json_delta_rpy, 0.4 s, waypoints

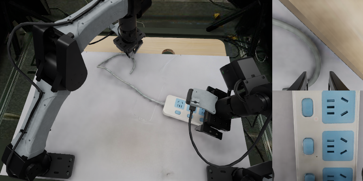R 184 -194 49, 4 31 -95, 97 -25 -4, 98. L 427 58 34, -4 -2 -100, 73 -68 -2, 25. Camera 53 -5 558, 37 6 -93, 7 -100 -3

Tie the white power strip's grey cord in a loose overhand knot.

{"right": {"position": {"x": 8.7, "y": 2.2, "z": -28.8}, "rotation": {"roll": 0.6, "pitch": -1.6, "yaw": 0.0}}, "left": {"position": {"x": 3.6, "y": 2.4, "z": -21.9}, "rotation": {"roll": 1.1, "pitch": -1.3, "yaw": 0.2}}}
